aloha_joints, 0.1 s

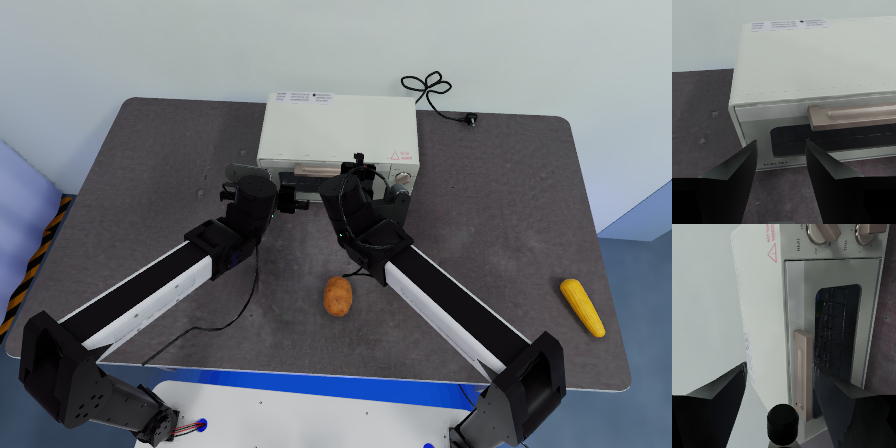R joints 41 101 84 -15 34 113, 447 -56 248, 89 2 -45, -45 7 -89, 52. L joints -31 96 72 -6 -23 -12, 455 106 209, 88 -7 -47, -9 -100 -1, 39. Camera 18 -46 865, 47 3 -88, 6 -100 0
[-0.546, 1.675, 1.250, -0.109, -0.408, -0.203, 0.45, 0.710, 1.757, 1.462, -0.269, 0.601, 1.973, 0.59]

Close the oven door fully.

[-0.561, 1.653, 1.244, -0.126, -0.424, -0.217, 0.45, 0.710, 1.757, 1.462, -0.269, 0.601, 1.973, 0.59]
